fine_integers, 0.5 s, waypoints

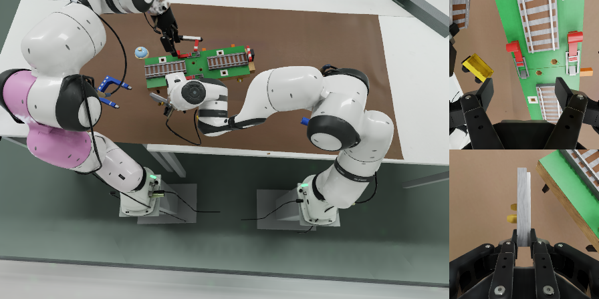R 290 261 104, 32 43 -85, 91 -39 15, 18. L 469 233 222, -18 -21 -96, 98 0 -18, 77. Camera -195 18 1042, 30 1 -95, 5 -100 1
28952,26130,10386,-23559,-16165,-7842,1791,46927,23315,22153,21655,22030,-4335,7689

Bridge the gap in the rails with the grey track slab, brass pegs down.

29894,23138,13009,-23478,-18404,-9694,3,41388,21829,25957,23954,21374,-5670,8760
